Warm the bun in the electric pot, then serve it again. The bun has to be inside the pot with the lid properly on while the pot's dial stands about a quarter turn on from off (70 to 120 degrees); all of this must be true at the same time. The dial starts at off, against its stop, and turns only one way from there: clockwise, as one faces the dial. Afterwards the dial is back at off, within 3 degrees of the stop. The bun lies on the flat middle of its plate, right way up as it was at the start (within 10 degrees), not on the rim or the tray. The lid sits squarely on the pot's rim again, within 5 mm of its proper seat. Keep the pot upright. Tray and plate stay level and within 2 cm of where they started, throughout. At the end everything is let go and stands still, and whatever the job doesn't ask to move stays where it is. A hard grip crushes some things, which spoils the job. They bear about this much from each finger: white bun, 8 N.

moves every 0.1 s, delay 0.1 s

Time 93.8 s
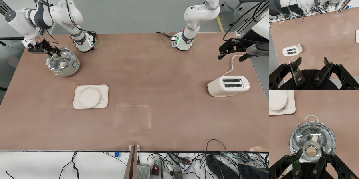C571 R326692395500600501400500499070e364576497 L606609321501600497401502513084e623568437

R508465495505499504500
R517456490511499508500
R533464486514499510500
R547477483515500510500
R554491484516501508500
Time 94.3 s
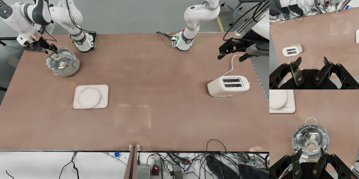C571 R328680392488599509401489495070e366576497 L606609321501600497401502513084e623568437

R556502487516502507500
R556507487517502506500
R557509487517502506500
R547508490514503504500
R548509490514503505500
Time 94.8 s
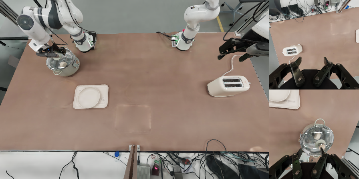C571 R345678388474594523404476488070e364570484 L606609321501600497401502513084e623568437

R549509491514504506500
R555509492515503508500
R547508494512504505500
R548512495511502509500
R548516497511501513500
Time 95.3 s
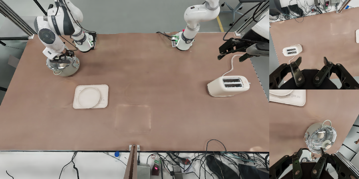C571 R358680384463586534407467483070e366566466 L606609321501600497401502513084e623568437

R540514500509502512500
R537518501507499516482
R530521502505497520482
R525525504502495524484
R523528506500494526500
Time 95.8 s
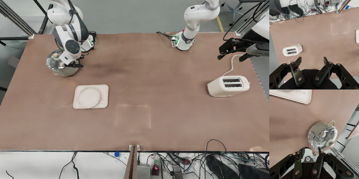C571 R371686384447576538415452477053e370565450 L606609321501600497401502513084e623568437

R519530508498493527500
R515530509497492527500
R511530510496492527500
R509531511495491526500
R507531512494491526500
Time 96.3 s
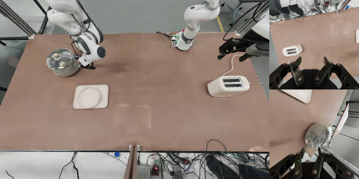C571 R376695387421556526438427471052e377570432 L606609321501600497401502513084e623568437

R505531513493491526500
R502531514492490526500
R500532514492490526500
R495530513492491524500
R490526511493492521500
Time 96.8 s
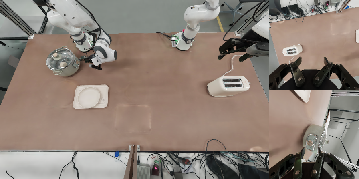C571 R376705391406531510467410472052e388580415 L606609321501600497401502513084e623568437

R488522508494494518500
R488516506495496514500
R489510504496497510500
R490505503497498507500
R489502502497498506500
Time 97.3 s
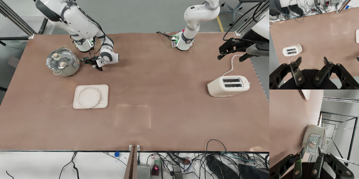C571 R372712394401515503484404475052e397592405 L606609321501600497401502513084e623568437

R489501503497498505500
R488501504497498505500
R487502505497498505500
R488502506498498505500
R490502507498498504500
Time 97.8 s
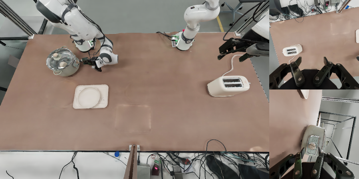C571 R370713393401513502487404476052e397593404 L606609321501600497401502513084e623568437

R493501507498498504500
R494501507498498503500
R495501506498498503500
R494501506498498503500
R495501505499498503500
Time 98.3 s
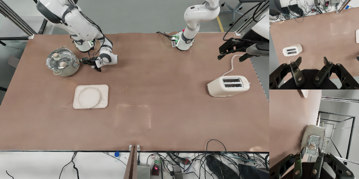C571 R368713393401512502488403477052e398593404 L606609321501600497401502513084e623568437

R497501504
R498500502
hold
hold
hold
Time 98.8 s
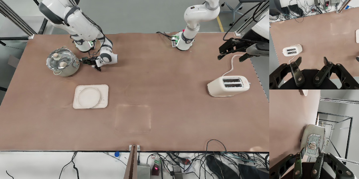C571 R367713395400509500491403477052e399595404 L606609321501600497401502513084e623568437

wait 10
R495500499
R489500500
R487501500
R484501501
R484502502
R485502502
R486503503
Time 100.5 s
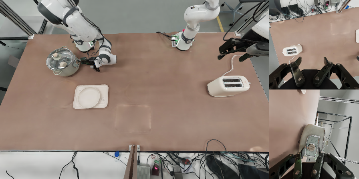C571 R364713394400508501492403477052e398594403 L606609321501600497401502513084e623568437

R486504503
R487505503
R489504503
R492504503
R494504503
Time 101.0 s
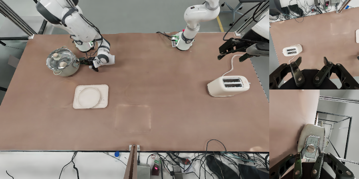C571 R361713394400507501493403477052e397594403 L606609321501600497401502513084e623568437

R495504503
R496504503
R495504503
R496503502499500498460
R497502501499500499460
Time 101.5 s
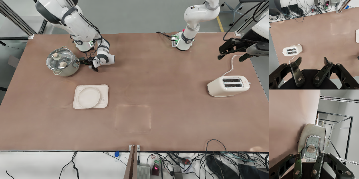C571 R360714394400509500491403477051e397594403 L606609321501600497401502513084e623568437

R498501501499500499460
R500501500499500500465
R499499500500500500471
R499499500500500500471
R499499500500500500471
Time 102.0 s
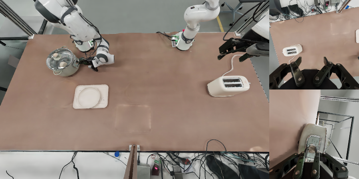C571 R360714395401510500490403478029e397593404 L606609321501600497401502513084e623568437

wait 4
R499499500493501500490
R499499500486502500490
R499499500473503501490
R499499500462504501490
R500499500452505501490
R501499501447505501490
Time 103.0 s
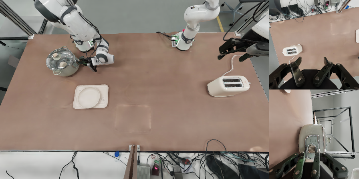C571 R359714394401511501489401508029e397592405 L606609321501600497401502513084e623568437

R502499502443506501490
R503499503442506501490
R504499504445507501490
R505499505448507501490
R505499505459506500490
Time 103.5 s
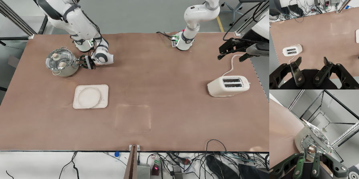C571 R359714393401510499492432573029e400592408 L606609321501600497401502513084e623568437

R505499505468505500490
R505499505481504500490
R505499505490503500490
R505499505495503501490
R505499505498503501490
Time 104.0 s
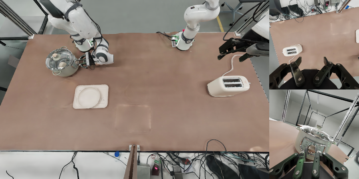C571 R359714393401511498494459591029e402591410 L606609321501600497401502513084e623568437

R505499505498503501490
R505499505499503501490
R505499505
R505499505
R505499505
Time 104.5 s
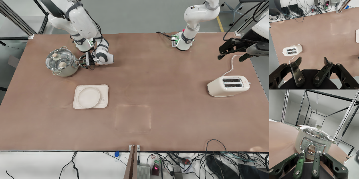C571 R359714393401511499495461592029e403591411 L606609321501600497401502513084e623568437

R504499504
R503499503
R502499501
hold
hold
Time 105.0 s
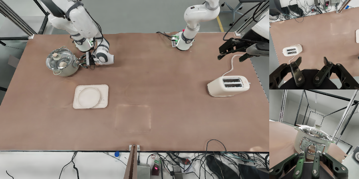C571 R359714395401511501497461592028e403591411 L606609321501600497401502513084e623568437

hold
R501499499509498501490
R501499499518497501490
R501499499534496501490
R500499498547495500490
R499499497557494500490
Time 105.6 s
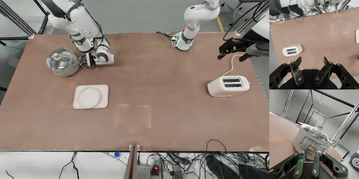C571 R360714395401510501495443582028e404592411 L606609321501600497401502513084e623568437

R498499496563494500490
R496499494563493500490
R495499493561493500490
R495499492550493500490
R495499490539494500490
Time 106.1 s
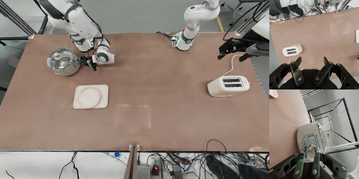C571 R361714397401511503490402517028e401592409 L606609321501600497401502513084e623568437

R495499489529494500490
R496499488523494501490
R497499488520494500490
R498500487518494500490
R497499487513495500490
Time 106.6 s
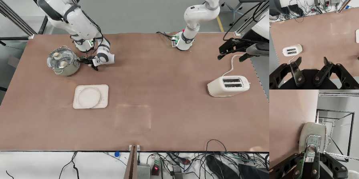C571 R361714398401510504489402481028e400592407 L606609321501600497401502513084e623568437

R497499486508496500490
R497499485504496500490
R497499486502496500490
R497499486501496500490
R497499486501496500490
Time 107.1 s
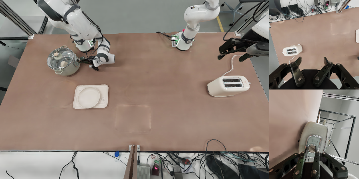C571 R361714398401510504489404473028e400593406 L606609321501600497401502513084e623568437

R497499486501496500490
R497499489501497500490
R496499493
R496500498
R497500500
